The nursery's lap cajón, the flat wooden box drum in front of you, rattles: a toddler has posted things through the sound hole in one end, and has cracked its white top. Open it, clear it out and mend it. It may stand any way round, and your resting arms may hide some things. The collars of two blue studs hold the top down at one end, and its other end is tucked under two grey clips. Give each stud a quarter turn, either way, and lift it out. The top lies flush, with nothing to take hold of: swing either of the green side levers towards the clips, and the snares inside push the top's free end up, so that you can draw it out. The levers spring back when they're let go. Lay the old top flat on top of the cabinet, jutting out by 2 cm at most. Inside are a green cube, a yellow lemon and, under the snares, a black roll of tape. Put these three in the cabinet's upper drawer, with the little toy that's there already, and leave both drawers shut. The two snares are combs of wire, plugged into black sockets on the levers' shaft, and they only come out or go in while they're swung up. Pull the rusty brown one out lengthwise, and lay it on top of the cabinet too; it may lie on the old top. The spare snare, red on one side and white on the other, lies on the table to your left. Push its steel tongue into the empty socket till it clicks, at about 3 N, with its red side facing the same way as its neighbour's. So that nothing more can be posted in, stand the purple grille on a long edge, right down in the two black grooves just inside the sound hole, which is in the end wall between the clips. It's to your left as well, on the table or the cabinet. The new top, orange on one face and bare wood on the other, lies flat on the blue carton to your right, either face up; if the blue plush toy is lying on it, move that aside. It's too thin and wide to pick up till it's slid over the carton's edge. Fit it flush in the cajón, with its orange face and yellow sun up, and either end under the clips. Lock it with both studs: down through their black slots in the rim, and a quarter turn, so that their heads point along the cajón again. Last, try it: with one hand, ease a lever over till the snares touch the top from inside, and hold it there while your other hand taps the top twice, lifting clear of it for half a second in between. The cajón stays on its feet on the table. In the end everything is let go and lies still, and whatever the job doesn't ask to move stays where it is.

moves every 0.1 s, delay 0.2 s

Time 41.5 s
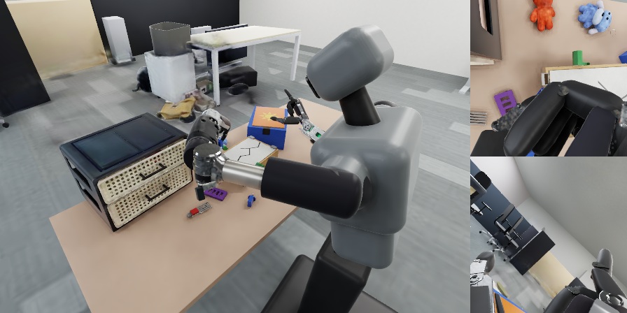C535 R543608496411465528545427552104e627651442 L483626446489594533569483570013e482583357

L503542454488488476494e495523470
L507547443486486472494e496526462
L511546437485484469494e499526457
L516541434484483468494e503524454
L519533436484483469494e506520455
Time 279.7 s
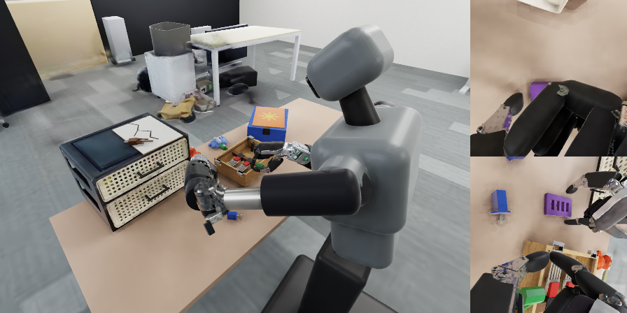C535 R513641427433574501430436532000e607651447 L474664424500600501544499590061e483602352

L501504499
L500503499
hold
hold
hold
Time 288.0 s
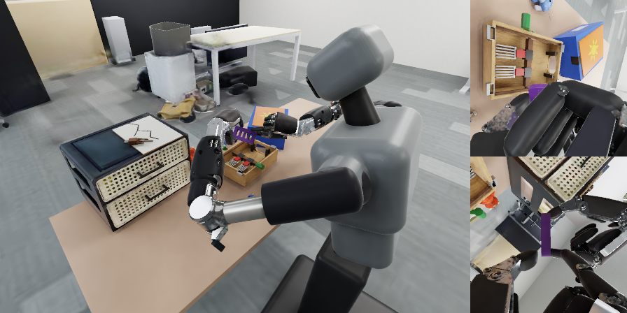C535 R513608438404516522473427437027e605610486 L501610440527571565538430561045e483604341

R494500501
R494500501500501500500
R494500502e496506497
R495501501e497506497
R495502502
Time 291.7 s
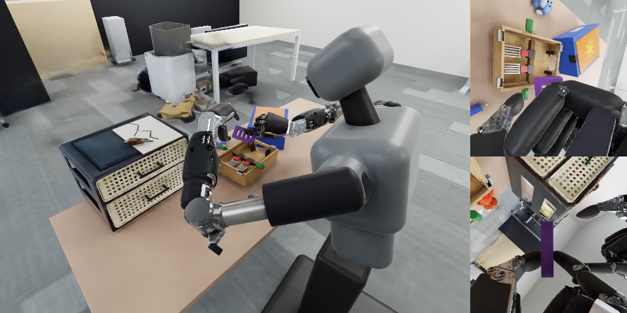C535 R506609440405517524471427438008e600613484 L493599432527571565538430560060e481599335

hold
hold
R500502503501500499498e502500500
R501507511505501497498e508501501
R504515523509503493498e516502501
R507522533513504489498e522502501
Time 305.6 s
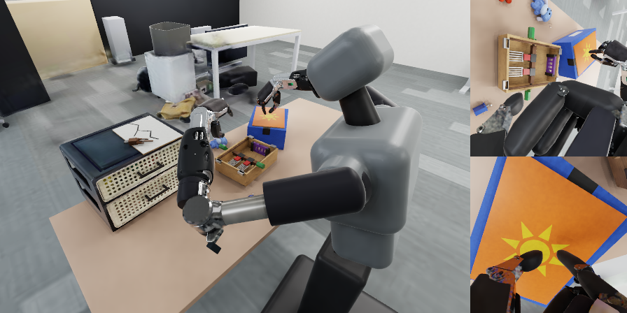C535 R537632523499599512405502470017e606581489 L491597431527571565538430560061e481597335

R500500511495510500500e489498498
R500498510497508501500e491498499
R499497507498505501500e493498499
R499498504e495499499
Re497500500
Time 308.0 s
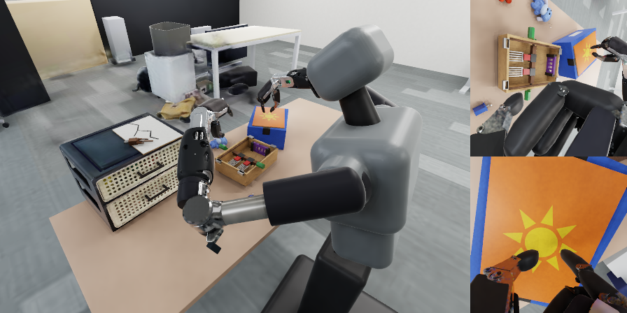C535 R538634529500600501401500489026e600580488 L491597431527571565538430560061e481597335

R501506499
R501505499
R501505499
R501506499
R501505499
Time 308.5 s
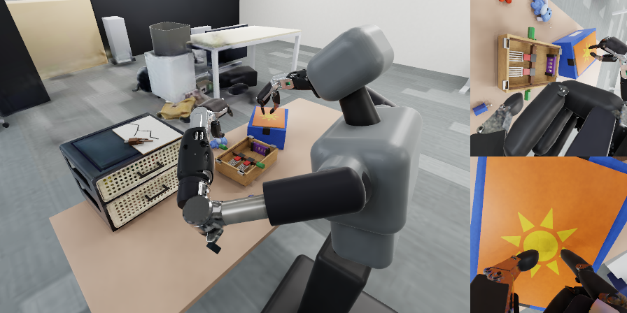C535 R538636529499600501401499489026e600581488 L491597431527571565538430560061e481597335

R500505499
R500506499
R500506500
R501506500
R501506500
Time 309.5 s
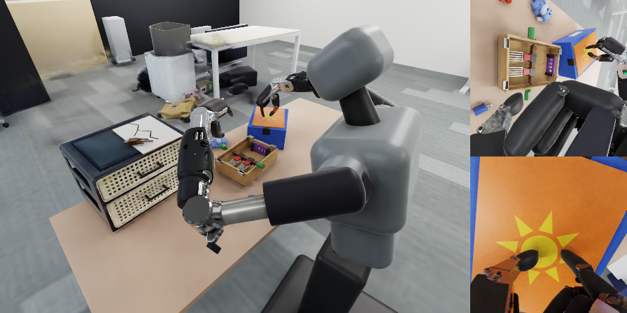C535 R538638529499600501401499489026e600582488 L491597431527571565538430560061e481597335

R500501500
R500503500
R500503500
R500502500
R501502500
R501502500
R501502500
R501502500
R501502500
R501502500
R501503500
R501503500
R501503500
R501503500
R501503500
R501503500
R501503499
R501503499
R501503500
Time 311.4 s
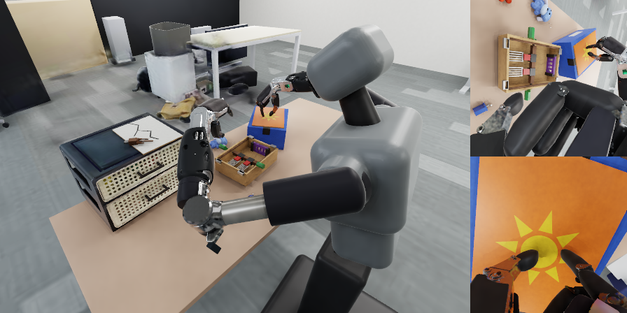C535 R537638529499600501401499489026e600582488 L491597431527571565538430560061e481597335

R501503500
R504503499
R507503498
R509503498
R510504498
R511504498
R511503498
R511504499
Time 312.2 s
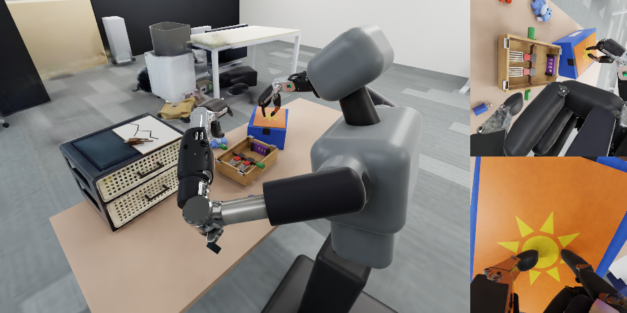C535 R540638528498600501401498489026e602581489 L491597431527571565538430560061e481597335

R511504499
R511503499
R512504499
R511504499
R511504499
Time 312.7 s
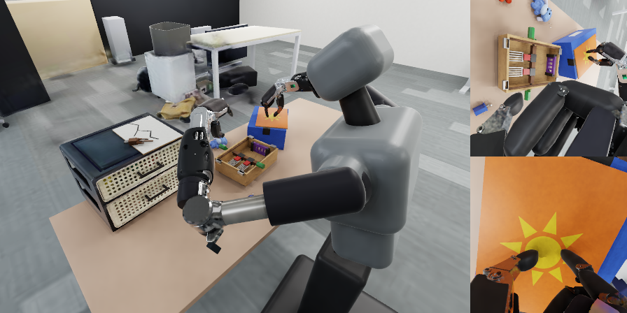C535 R543638527498600501401498489026e606580489 L491597431527571565538430560061e481597335

R509504499
R508503499
R509503499
R509504499
R508504499
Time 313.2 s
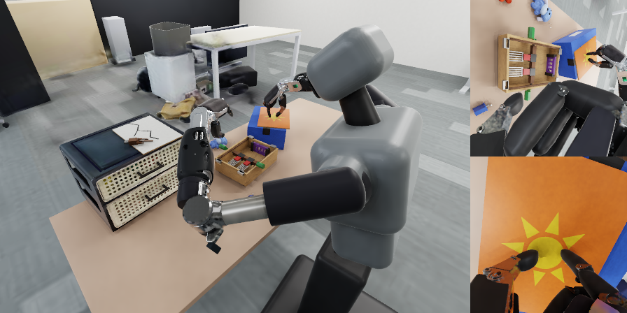C535 R546638527498600501401498489026e609579489 L491597431527571565538430560061e481597335

R508503499
R509503499
R507504499
R507504500
R508503499
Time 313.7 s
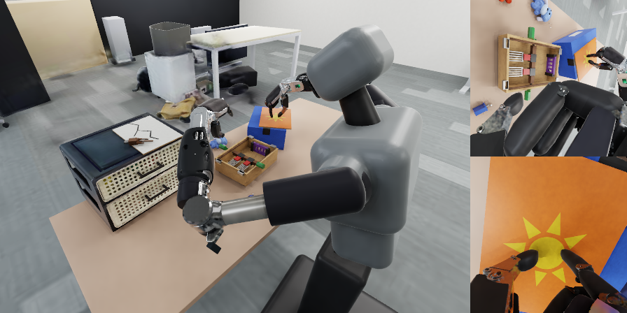C535 R548638526498600501401498489026e611578489 L491597431527571565538430560061e481597335

R509503499
R507504499
R507504500
R508503499
R509503499
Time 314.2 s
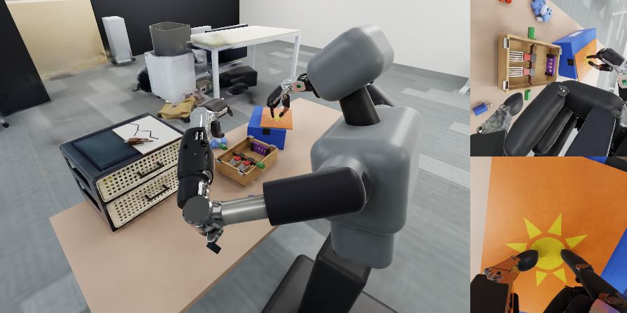C535 R549638526498600501401498489026e613578489 L491597431527571565538430560061e481597335

R508504499
R506504500
R505504500
R504503500
R504503500
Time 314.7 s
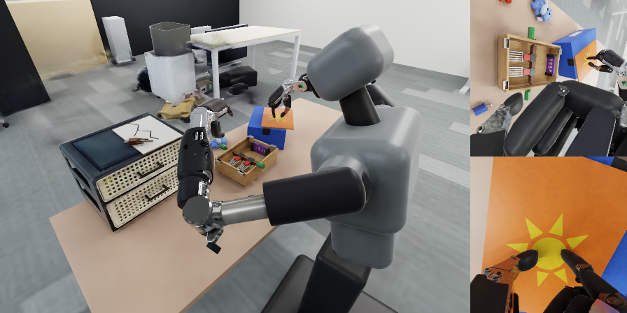C535 R551638526498600501401498489026e614577489 L491597431527571565538430560061e481597335

R504504500
R504504500
R504503500
R504503500
R506504500
R508504499
R508503499
R508504500
R508504500
R508504500
R508504499
R509504499
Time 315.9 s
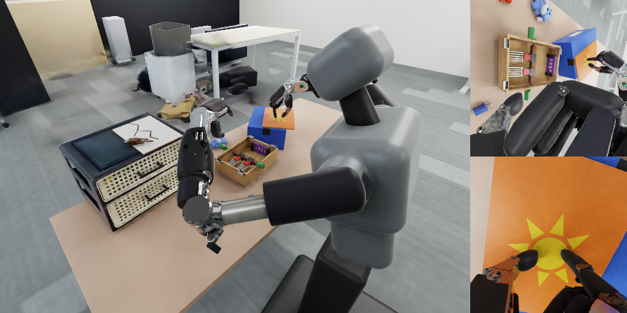C535 R553638526498600501401498489026e616577488 L491597431527571565538430560061e481597335

R508503499
R506504500
R504504500
R504503500
R504503500
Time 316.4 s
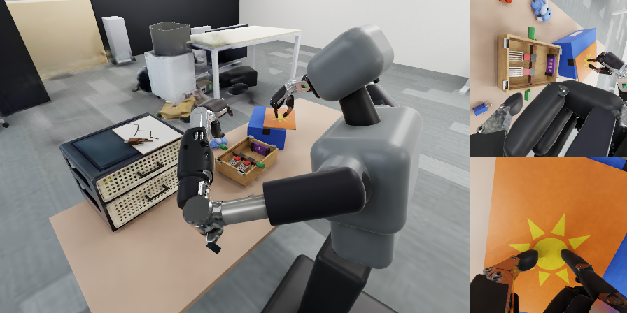C535 R554638525498600501401498489026e617576488 L491597431527571565538430560061e481597335

R504503500
R504504500
R504504500
R504503500
R504483500
R504463500
R500471501
R499491500
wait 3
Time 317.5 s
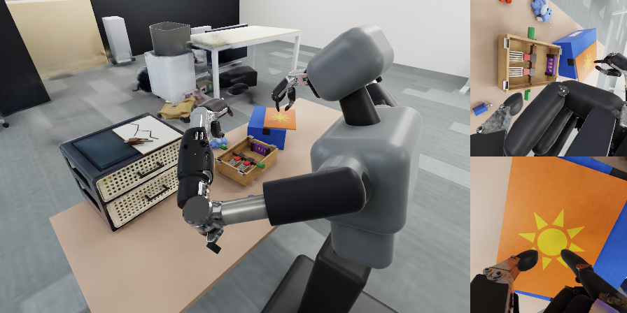C535 R555630525500600500401500489026e619573487 L491597431527571565538430560061e481597335

R501477500
R501454500
R498467501
R499490502
R500499501
hold
R498502497499499502500e501501500
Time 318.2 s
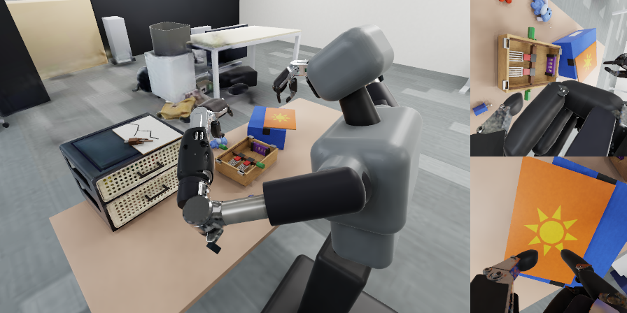C535 R555618525500600500401500489026e621572487 L491597431527571565538430560061e481597335

R493510487497497503500e502505501
R488520473495494504500e503509502
R483527460492492507500e505513502
R482529448490490509500e507516502
R483526440489489511500e509518502
R484520434488489514500e511519501
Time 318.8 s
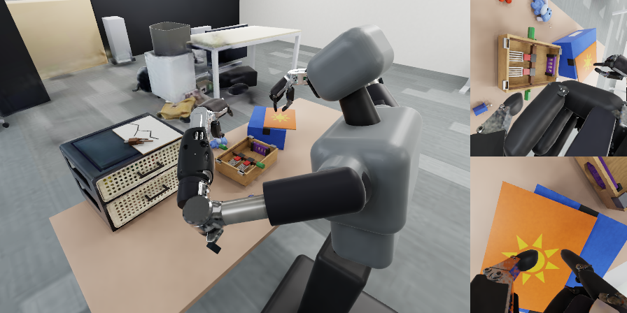C535 R548628509489599489403487478027e623576487 L491597431527571565538430560062e481597335

R487512431487490515500e513519500
R491504432487492516500e514518498
R495495437488493517500e515516497
R499489444489494517500e516514496
R500485453491495515500e514512496
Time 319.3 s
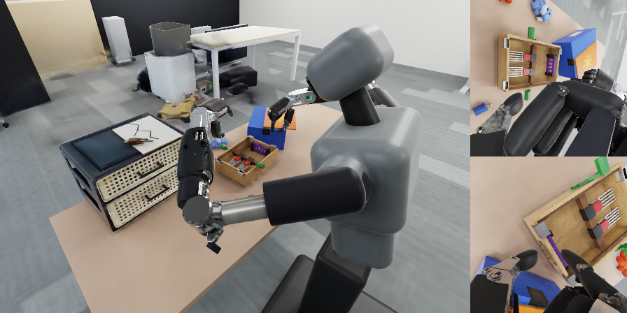C535 R541632474465587464417454469027e629585487 L491597431527571565538430560062e481597335

R502484462493497513500e512509496
R502486472495498510500e510506497
R503492484497499505500e506503498
R501497494e502501499
hold
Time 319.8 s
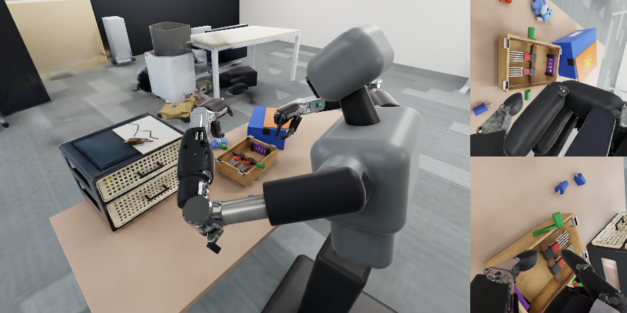C535 R541625457450573453430434472027e634590485 L491597431527571565538430560062e481597335

hold
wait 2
R499500499500500502500e500503500
R494502497498502505500e499510500
R488505494496504508500e498522499
R484507493495507512500e498533497
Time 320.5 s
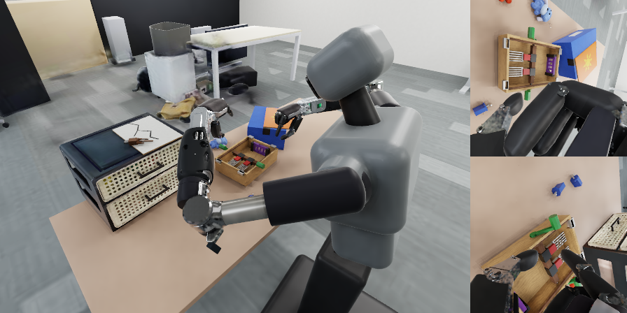C535 R540625456448571453432432472027e635592485 L491597431527571565538430560062e481597335

R482506495493512516500e501541492
R482505500491517519500e506548486
R486504509491522521500e511553477
R493504520492527522500e516554467
R503505533494533521500e521551458
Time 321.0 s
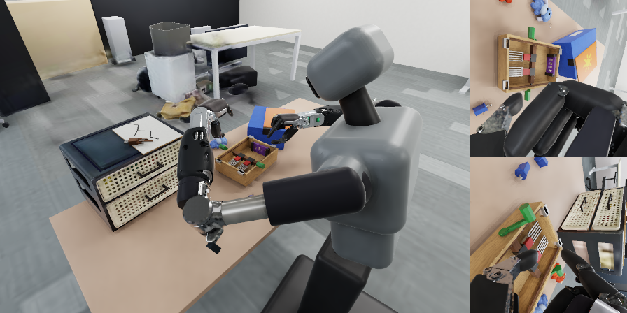C535 R531628456417544465454411497027e637613478 L491597431527571565538430560062e481597335

R516508544496538520500e525546448
R532512550499541517500e528538441
R548517552503543512500e528528436
R560519549506543508500e526519435
R567519541508541504500e522510437
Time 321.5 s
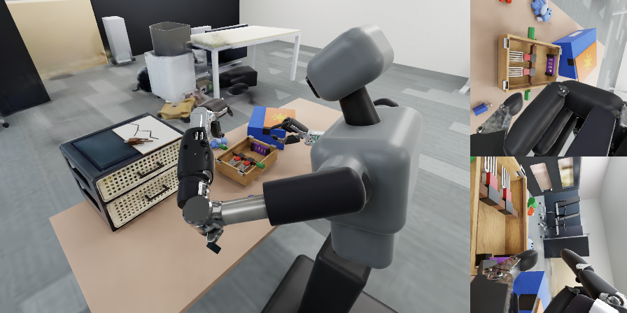C535 R542632479405510530494401516027e648634453 L491597431527571565538430560062e481597335

R568517531509536500500e518504443
R561513521509529497500e513499452
R548509512507522496500e509497464
R530505506504513497500e505497479
R512502502502505499500e502498492
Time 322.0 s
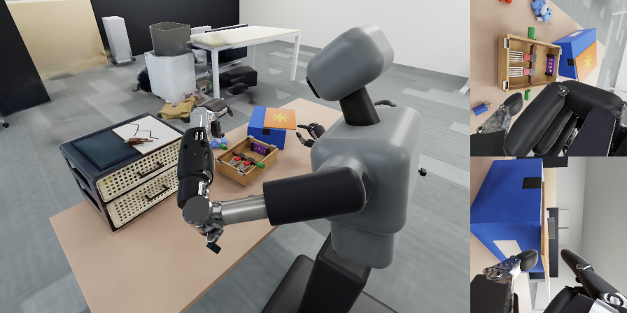C535 R570639493436500577502400502027e656638429 L491597431527571565538430560062e481597335

R503500501
hold
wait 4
R498500505500500499505
R494500509500500499505
R492499512500500500505
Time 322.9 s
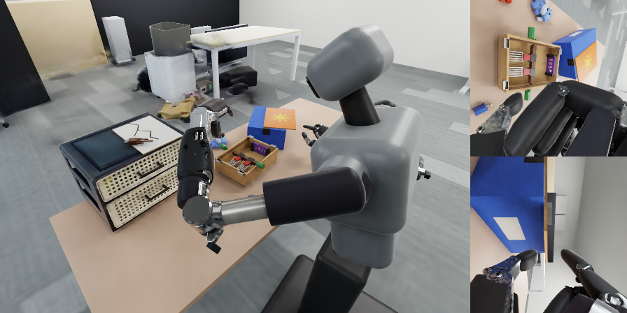C535 R575640495442499582500400499027e656638424 L491597431527571565538430560062e481597335

R492500512e487511502
R492499511e486511500
R493499509
R495500508
R495500507
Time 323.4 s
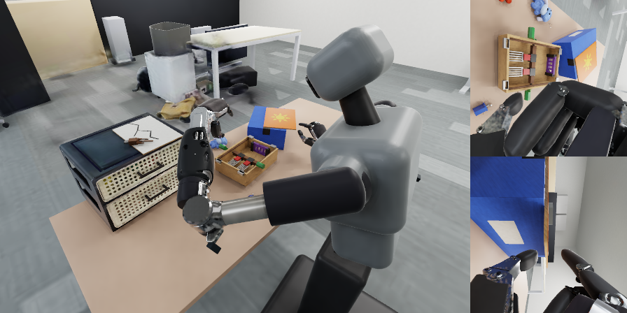C535 R571640500442500582500400499028e652642427 L491597431527571565538430560062e481597335

R495499507
R496499507
R497500506e492506499
R496500505e491506498
R497500505
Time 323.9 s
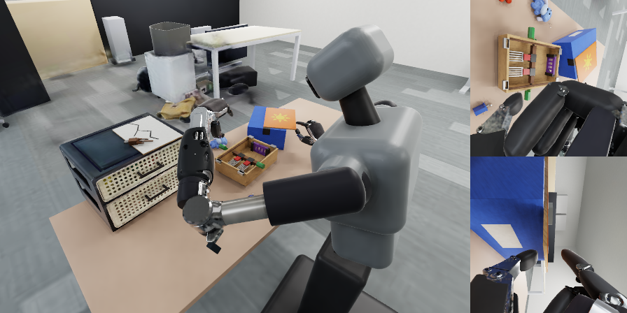C535 R569640503442500582500400499028e649644430 L491597431527571565538430560062e481597335

R497499505
R497500504
R497499504
R498499505
R498499505
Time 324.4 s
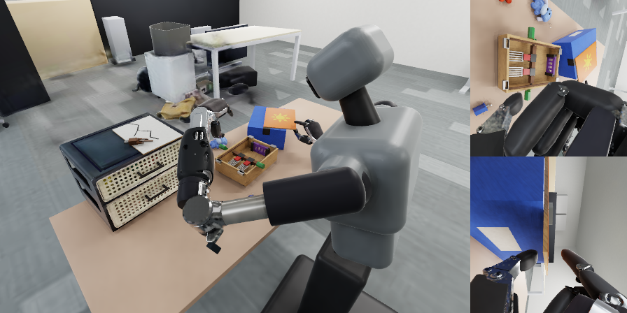C535 R567640505442500582500400499028e646645430 L491597431527571565538430560062e481597335

R497500504e494504499
R497500504e493504499
R498500504
R498500504
R497500504
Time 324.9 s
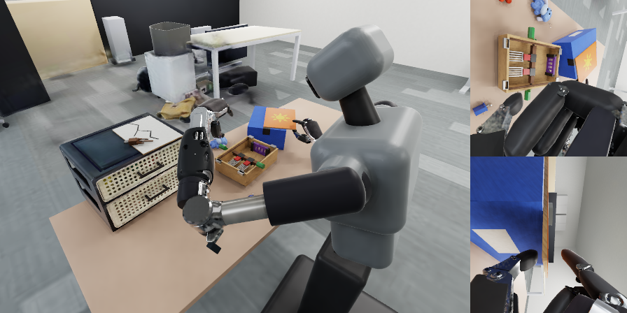C535 R566640508442500582500400499028e644647431 L491597431527571565538430560062e481597335

R498499503
hold
hold
hold
R500499501500500500469
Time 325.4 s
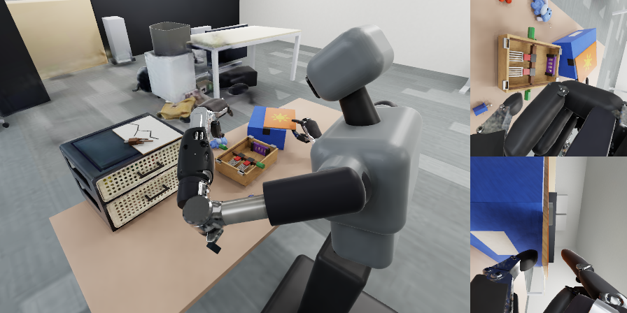C535 R565640509443500582500400499028e643647432 L491597431527571565538430560062e481597335

R500500500500500500469
R500500500500500500494
hold
hold
hold
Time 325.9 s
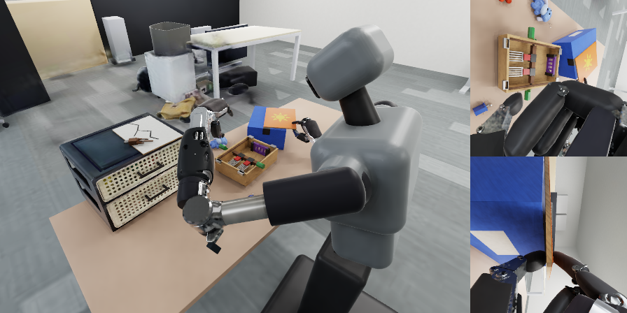C535 R565640509443500582500400499004e643647432 L491597431527571565538430560062e481596333

L493495493499500499500e500497496
L476481476498499498500e500491484
L459465457e501483472
L456455446e503479467
L464455448502499501500e504479470
L478469464502500502500e504485480
L491488485e502494492
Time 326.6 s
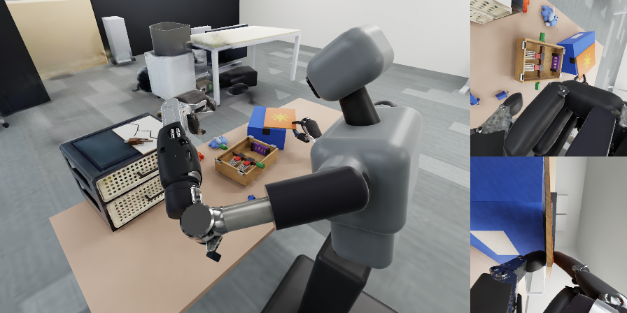C535 R565640509443500582500400499004e643647432 L476582413528571564537430561062e482591324

L498498497
hold
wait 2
R500477500
R501455500
R501466499
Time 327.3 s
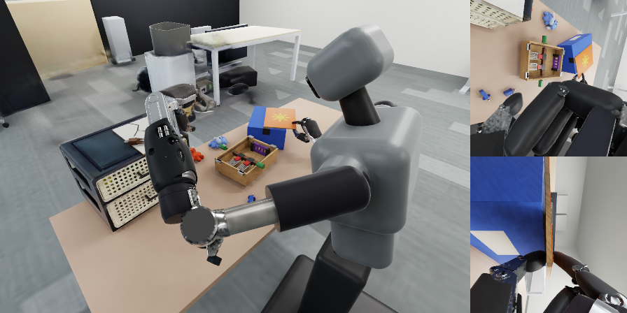C535 R565637509443501582499400501004e643647433 L472577406527571565538430561062e482587320

R500490499
hold
hold
R493493496503497500500e499499505
R473476486512489499500e496497519
R450454469524478499500e491494537
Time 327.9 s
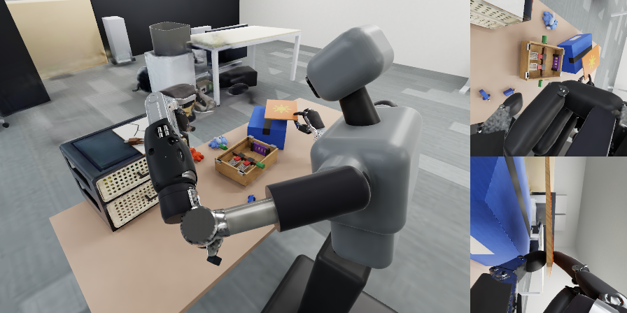C535 R565628509442499581499400499004e644645437 L472577406527571565538430561062e482587320

R437439448533470498500e486488551
R437435428541465497500e482479559
R446442413548462495500e479469563
R461458407551463493500e479459561
R478476411551467492500e481451554
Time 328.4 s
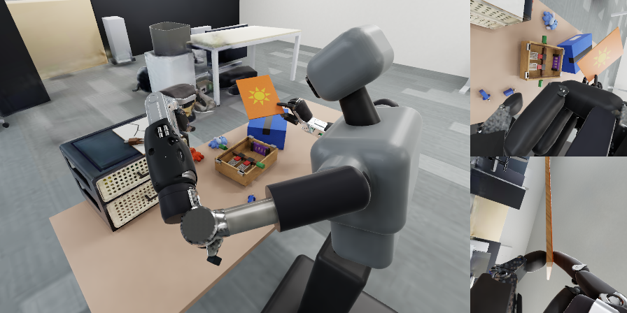C535 R535600478409468525511421439004e638635460 L472577406527571565538430561062e482587320

R493495425550471490500e485447544
R503508445546477489500e490448533
R507513464538484490500e494453523
R508513479528489493500e497464514
R506508490517494496500e499478507
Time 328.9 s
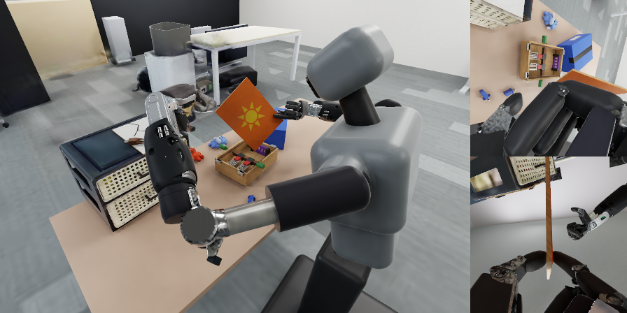C535 R531598445408492462538481410004e631614481 L472577406527571565538430561062e482587320

R503503497506498498500e500492502
hold
hold
hold
hold
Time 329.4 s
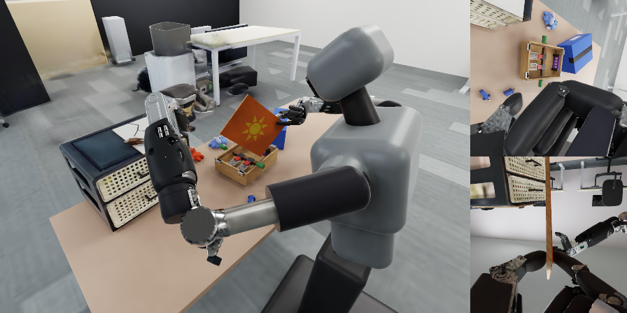C535 R533601441411506455545497411004e630605485 L472577406527571565538430561062e482587320

L501500502500499498500e500500501
L505499505499499494500e499499502
L510499509497498488500e499496504
L514499512495497482500e498494505
L516500514492496478500e498493506
L517501515489494475500e498492507
L517502515486493473500e498491507
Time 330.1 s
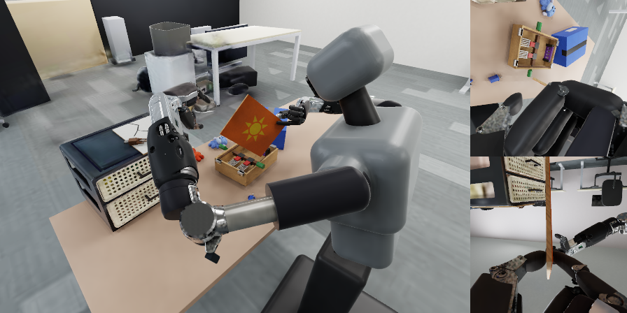C535 R533601441411506455545497411004e630605484 L478576411543566562515428567062e482585322

L517504514483493473500e498489508
L516506513481493473500e498489508
L514507512479493474500e499489508
L512508510478493475500e499489508
L511508508479493478500e499490506
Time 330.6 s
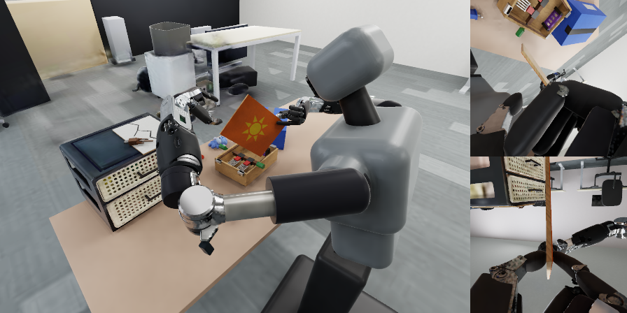C535 R533601441411506455545497411004e630605484 L486578417565556551476452584062e481581325

L508508506480494482500e500491505
L506507504483495485500e500492505
L505506503487496489500e500494503
L503504501493498494500e500497502
L501501500498499498500e500499501
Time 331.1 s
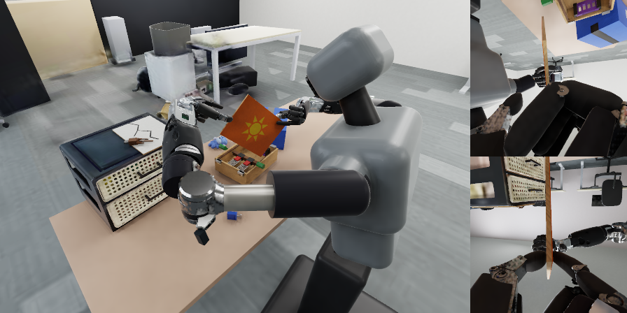C535 R533601441411506455545497411004e630605484 L490582421579546541456496590062e481576328

hold
hold
hold
hold
L503502502499500500473
L506504505500501500473
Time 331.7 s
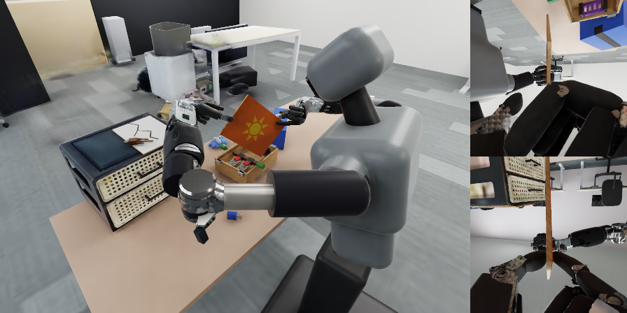C535 R533601441411506455545497411004e630605484 L491582421580544540455501589062e481576328

L508505505500501500489
L507505504
L506504504
L506504504
L506504504
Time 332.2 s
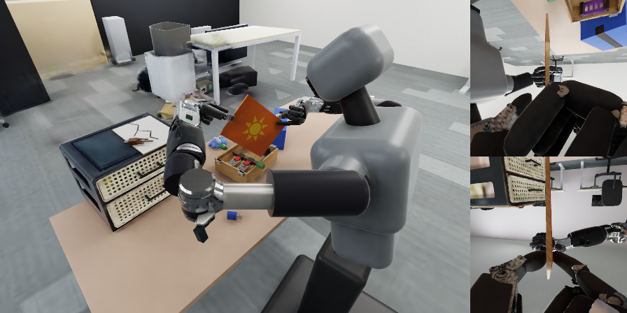C535 R533601441411506455545497411004e630605484 L493584423580544540455502589039e481577329

L505504503
L504503502
L504503502
L504503503500501500500
L503503502e500496503
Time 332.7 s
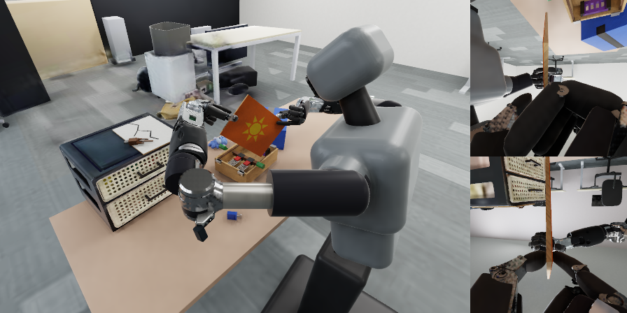C535 R533601441411506455545497411004e630605484 L496585424580544540455502589039e480577330

L503503502e500495502
L502501502
L503501502
L504502502
L504502502
